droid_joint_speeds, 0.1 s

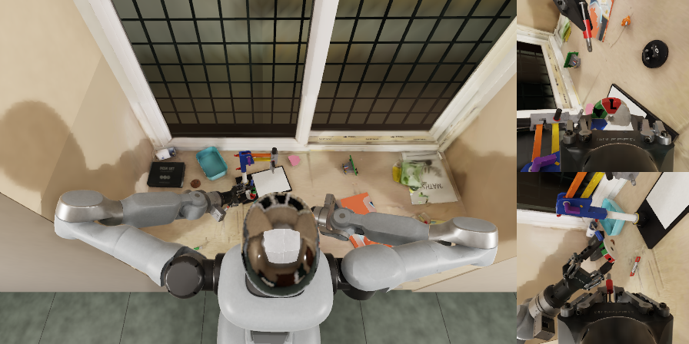R joints 8 16 -86 136 144 2 3, 310 -4 244, 37 83 -43, -13 -41 -90, 10. L joints 135 23 -58 -127 7 8 -1, 402 84 189, 46 -66 -59, -44 41 -80, 60. Camera -151 26 1309, 50 2 -86, 0 -100 -2

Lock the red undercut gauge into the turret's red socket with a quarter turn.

[-0.09, 0.22, 0.01, -0.05, 0.12, 0.20, 0.00, 1.00, 0.09, -0.04, -0.03, -0.05, -0.11, 0.03, -0.11, 0.82]
